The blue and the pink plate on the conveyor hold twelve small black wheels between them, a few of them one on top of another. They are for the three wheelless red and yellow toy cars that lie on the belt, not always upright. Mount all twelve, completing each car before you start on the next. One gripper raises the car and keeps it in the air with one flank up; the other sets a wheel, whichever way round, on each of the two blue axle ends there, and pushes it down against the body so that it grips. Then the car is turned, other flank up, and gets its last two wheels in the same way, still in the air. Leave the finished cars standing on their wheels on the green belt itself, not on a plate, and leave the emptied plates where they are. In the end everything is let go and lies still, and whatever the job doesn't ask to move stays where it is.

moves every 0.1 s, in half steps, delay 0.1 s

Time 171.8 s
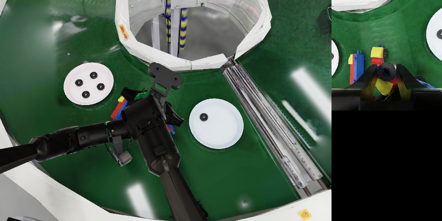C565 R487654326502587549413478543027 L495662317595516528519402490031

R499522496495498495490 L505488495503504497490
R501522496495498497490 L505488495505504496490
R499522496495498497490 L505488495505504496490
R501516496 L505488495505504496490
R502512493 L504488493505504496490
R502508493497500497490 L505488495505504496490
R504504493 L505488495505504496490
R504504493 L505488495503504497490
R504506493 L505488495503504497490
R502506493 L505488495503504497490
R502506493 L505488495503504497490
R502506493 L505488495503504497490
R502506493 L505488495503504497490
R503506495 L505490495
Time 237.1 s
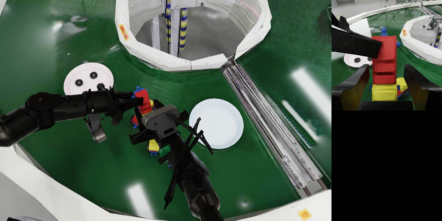C565 R480655325452529583412491453050 L482648329588538529546449427029

R494494500
R494494500
R494494500
R494494500
R494494500
R494494500
R494496500
R496496501
R498498501
hold
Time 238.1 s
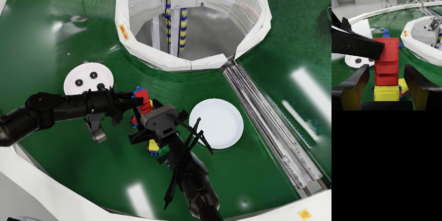C565 R479655325452528583413491452050 L482648329588538529546449427029

hold
hold
R498500501500500500460
R498500501500500500460
R498500501500500500465
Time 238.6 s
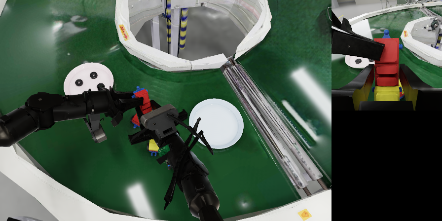C565 R479655325452528583413491452033 L482648329588538529546449427029

R499500502500500500470
R499500502500500500470
R499500502500500500470
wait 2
L499500498500502500520
L499498498500502500520
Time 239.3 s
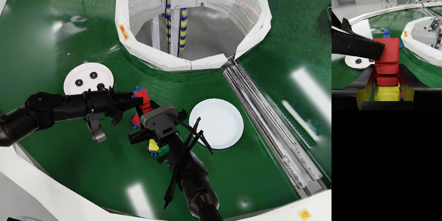C565 R479655325452528583413491452031 L482648329588538529546450427030

L499498498498502501516
L498498499
L474490489
L453480480500504500500
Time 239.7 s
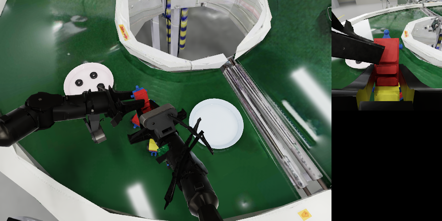C565 R479655325451528583413491452031 L482648328588538528545449427048

L430470474504504501500
L416466475507504504500
L432478496542520524500
L450490516572536544500
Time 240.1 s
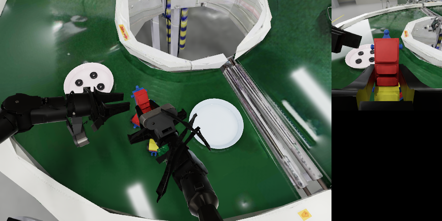C565 R479655325452528583413491452031 L472643323589538526543452423048

L462502535597550558500
L465504545605554564500
L461512554604554567496
L455516562602554567500
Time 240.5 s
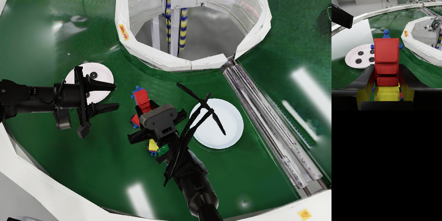C565 R479655325452528583413491452031 L467641327583551522522507403047

L447514571600554570495
L440512577599554572500
L434510583597556575500
L425510589596556577500
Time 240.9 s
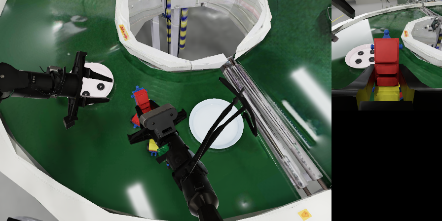C565 R479655325452528583413491452031 L460643334570567525476555420042

L416526594587558582500
L409540598580560586500
L402568596566562588500
L397590593556566590500
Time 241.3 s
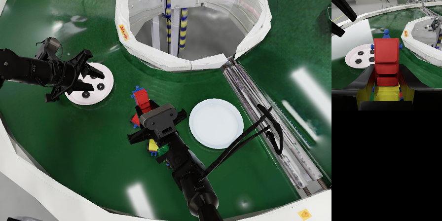C565 R479655325452528583413491452031 L449648344549581531427558464042

L392606584540566586500
L393614577531566583500
L399610569525560574500
L405602563522556564500
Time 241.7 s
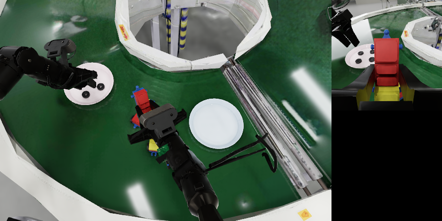C565 R479655325452528583413491452031 L435669351523593528403523505042

L434574560524538543500
L458550559527520524500
L477518546524508510500
L487494535520504505500
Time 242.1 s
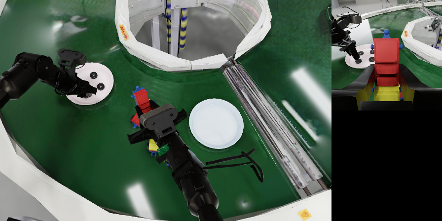C565 R479655325452528583413491452031 L427684354511596526403504525042

L488482532518504505500
L486480533518504505500
R493496504493498521490 L484480533518502505500
R486492508487494543490 L484480533520502505500
R473494507472488570490 L484480533518502505500
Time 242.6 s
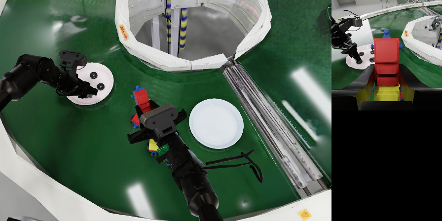C565 R478655325450527582413486453031 L427685354511596526403504525042

R465500508461482585490 L484480533518502505500
R461506500449478593490 L484480533520502505500
R459510495443476593490 L484480533520502505500
R464512489437474588490 L484480533518502505500
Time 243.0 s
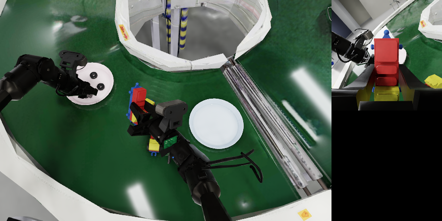C565 R472653326435519574433439457031 L427685354511596526403504525042

R467514486436472582490 L485480535520502505500
R475514486443474565490 L485478535520502505500
R482512486454478550490 L485478535520502505500
R492508494473490528490 L485478535520502505500
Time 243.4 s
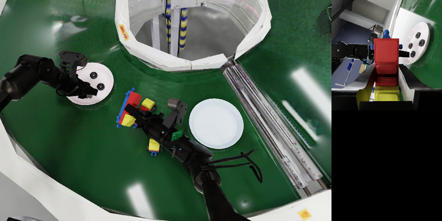C565 R468654323421511560472406479031 L427685354511596526403504525042

R498506501485498513490 L485480535520502505500
R502502506495502504490 L485478535520502505500
R502502506 L486480531518502503500
R502502506 L487482528516502504500
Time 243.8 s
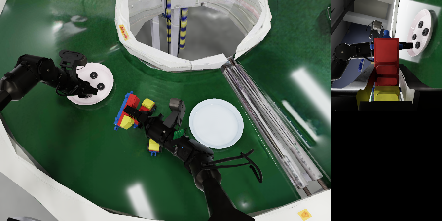C565 R467654322418509557480403487031 L427685355510596527403503525042

R502502506 L487482527516502504500
R502502506 L489482526516502504500
R502502506 L489482526516502504500
R502502506 L487482528516502504500
R502502506 L487482528516502504500
L487480528516502504500
L487480528516502504500
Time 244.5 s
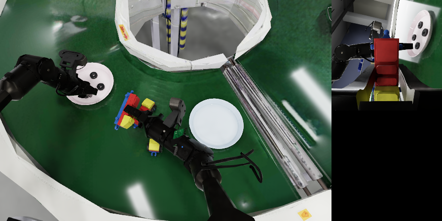C565 R467654322419509557480403487031 L427685355510596527403503525042

L487482528516502504500
L487482528516502504500
L487480528516502504500
L487482527516502504500
L489482526516502504500
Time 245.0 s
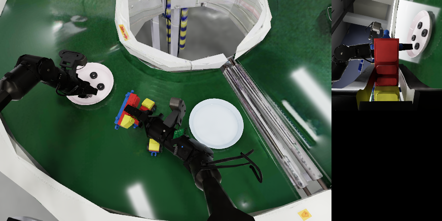C565 R467654323419509558480403488031 L427685355510596527403503525042

L489482528516502504500
L487482527516502504500
L487480528516502504500
L487482528516502504500
L487482527516502504500
L487482528516502504500
L487482528516502504500
L489482526516502504500
L489482528516502504500
L487482527516502504500
L487482528516502504500
L487482528516502504500
L487482528516502504500
L487482527516502504500
L487482527516502504500
L491484521513502503500
L493486519511502503500
L493488519511502503500
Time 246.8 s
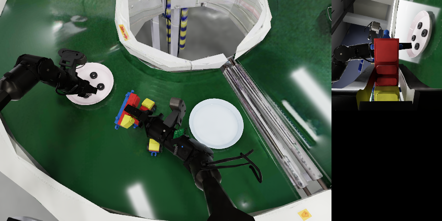C565 R467654323419509558480403488031 L427684356510595529403502526042

L492488517511502503500
L492488517509502502500
L492488517509502502500
L492488517509502502500
L494488516509502502500
L494488516509502502500
L494488516509502502500
L494488516509502502500
L494488516509500502500
L494488516509500502500
L494488516509500502500
L494488516509500502500
L494488516509500502500
L496488516509500502500
L496488516509500502500
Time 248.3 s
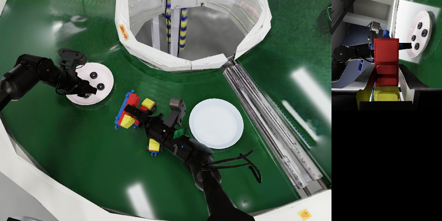C565 R467654323419509558480403488031 L426684357509595530404501527042

L497490513508500500500
L497490511506500500500
L496490509
L498492507
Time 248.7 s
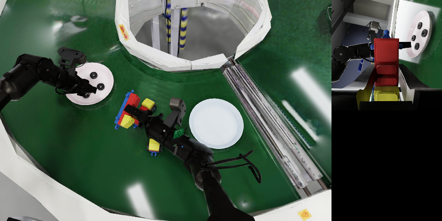C565 R467654323419509558480403488031 L426684358509594531404501527042

L498494507
L498494507
L498494507
L496494507
L496494507
L498494507
L498494507
L498494507
L496494507
L498494507
L498494507
L497496505
L497496505
L497496505
L497496505
L497496505
L497498505
L497498505
L497498505
L499498502
L499498504
L499498502
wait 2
L499508502
L499516502
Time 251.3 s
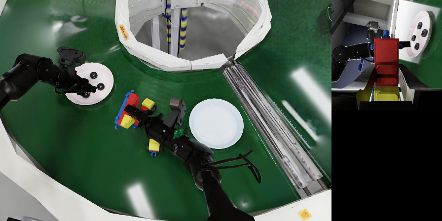C565 R467654323419509558480403488031 L426683358509594533404500527042

L498524501
L498530499
L498524499
L498524501
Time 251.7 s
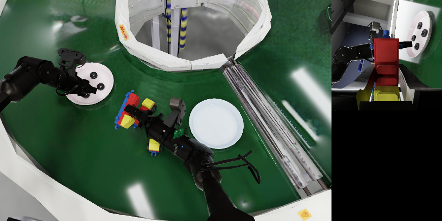C565 R467654323419509558480403488031 L426685359509594534404500527042

L500526500
L499528498
L499530498
L499530498
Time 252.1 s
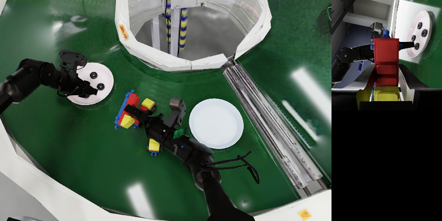C565 R467654323419509558480403488031 L426687359509593534404500527042

L499530498
L499524498
L499518498
L499514498
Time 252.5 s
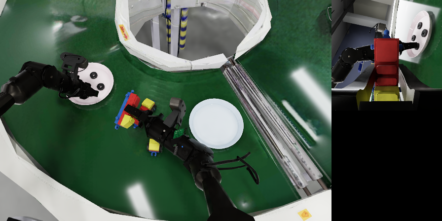C565 R467654323419509558480403488031 L426690359509593534404500527042

L499512498
L499512498
L499510498
L499508498
hold
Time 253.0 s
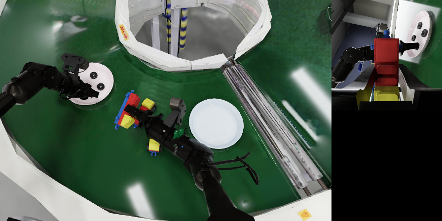C565 R467654323419509558480403488031 L426691358509594534404500527042

hold
hold
L500500500498500501460
L500500500498500501460
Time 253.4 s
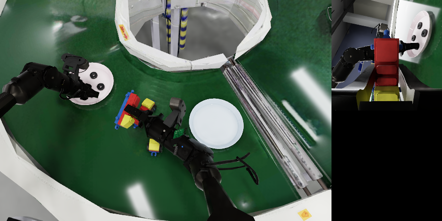C565 R467654323419509558480403488031 L426691358509594534404500527035

L500498500498500501473
L500498500500500500474
L500498500500500500474
L500496500500500500474
L499474496498500501490
L498450492
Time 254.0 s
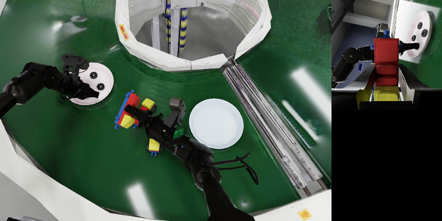C565 R467654323419509558480403488031 L426691358509594533404500527027

L502422493
L509402495
L536384488509498495490
L562376477512498492490
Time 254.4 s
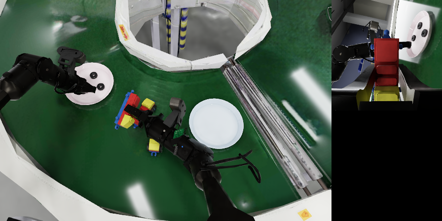C565 R467654323419509558480403488031 L426681358509594533404500527027

L584370464516498489490
L588368459517498487490
L586370451518498483490
L583374446516496483490
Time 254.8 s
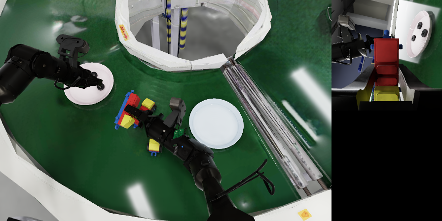C565 R467654323419509558480403488031 L439662354514590541404502527027

L588388436512496482490
L597400430507496481490
L600416420503496482490
L601428416501496481490
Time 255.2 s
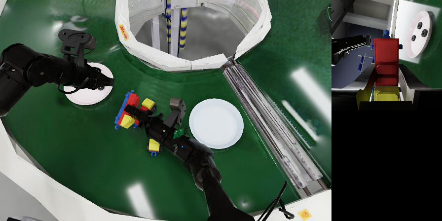C565 R467654323419509558480403488031 L454645343521586546404510526027

L590466442502496485490
L576498473505496486490
L549520499506496490490
L533534514505498495490
